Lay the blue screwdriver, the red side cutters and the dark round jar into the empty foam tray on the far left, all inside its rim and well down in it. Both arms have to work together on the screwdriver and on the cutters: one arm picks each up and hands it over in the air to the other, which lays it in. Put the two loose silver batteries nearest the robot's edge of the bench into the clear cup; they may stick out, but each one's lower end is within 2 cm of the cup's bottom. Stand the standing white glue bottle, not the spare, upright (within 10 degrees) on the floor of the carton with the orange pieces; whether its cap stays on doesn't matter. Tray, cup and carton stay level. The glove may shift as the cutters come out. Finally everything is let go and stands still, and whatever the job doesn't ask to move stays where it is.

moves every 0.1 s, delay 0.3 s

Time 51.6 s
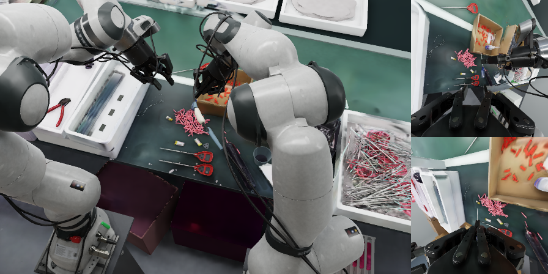C558 R493750444443580482582554479001e540637352 L472724433552584484585447497047e410614340

R494488487498503500499 L533520497497497498500
R496489488498503500499 L524511500497497498500
R498490490 L517504503498497497500
R500492493 L515499504498497497500
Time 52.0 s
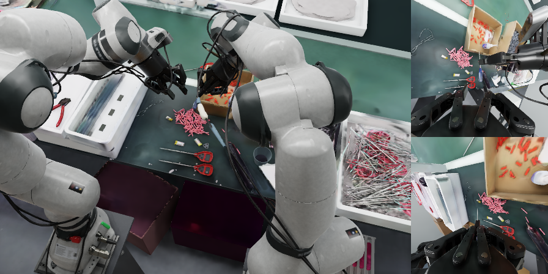C558 R494749443440578483579555474001e542635351 L481731429553584485585447499047e412614342

R500496497 L514497503498497497500
R500500499 L514497503498498497500
R500503502 L513498503498498498500
R500505503 L510499503
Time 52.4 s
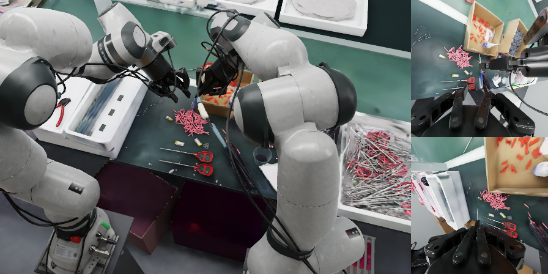C558 R493745440439577483578556471001e543633348 L483733429552584485585447500047e413615344

R500505504 L507500503
R500504504 L503500503
R500503503
R500503503
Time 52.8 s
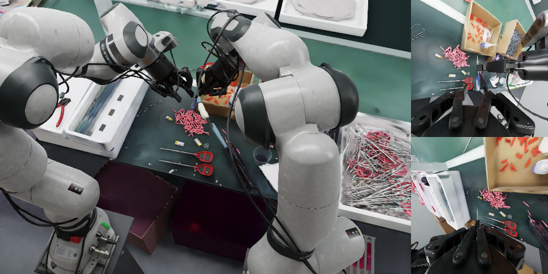C558 R494745439439577483578555471001e543632347 L486733429554583485584445501047e414615344

R500503503
R501503502 L498499499
R500502502 L498499499
R500501503 L498499499
